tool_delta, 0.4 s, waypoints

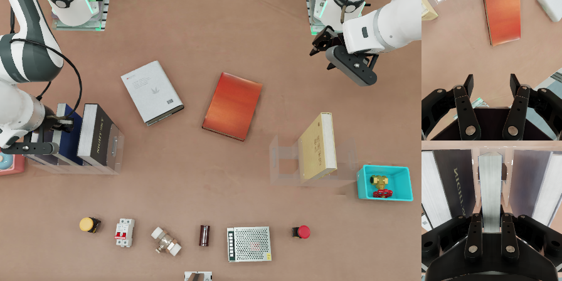R -428 836 308, 1 99 15, -100 1 1, 25. L 295 711 460, -30 92 26, -81 -39 44, 60. Camera 1045, 0 95 31, 100 0 0

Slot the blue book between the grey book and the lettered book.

R498499499501501500475 L500500500500500500500
